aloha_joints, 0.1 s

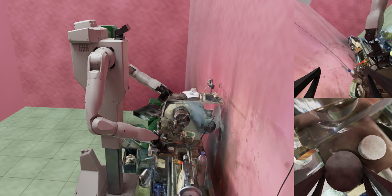R joints -1 -33 40 85 -7 -25 26, 434 -105 34, 31 52 -80, 85 -53 -2, 67. L joints 3 58 -34 -102 4 -50 24, 443 158 370, 15 -99 -1, -65 -9 -76, 84. Torso joints -79. Base. Head 5 60. Camera 500 -1634 1024, -12 93 -34, 99 12 0
[0.061, 1.019, -0.593, -1.776, 0.064, -0.872, 0.415, 0.93, -0.017, -0.583, 0.700, 1.489, -0.116, -0.431, 0.454, 0.74, -0.079, 0.000, 0.000, 0.000, 0.089, 1.049]

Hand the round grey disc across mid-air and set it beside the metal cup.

[0.054, 1.012, -0.586, -1.776, 0.067, -0.872, 0.420, 0.95, -0.023, -0.582, 0.698, 1.490, -0.116, -0.421, 0.454, 0.93, -0.079, 0.000, 0.000, 0.000, 0.089, 1.051]
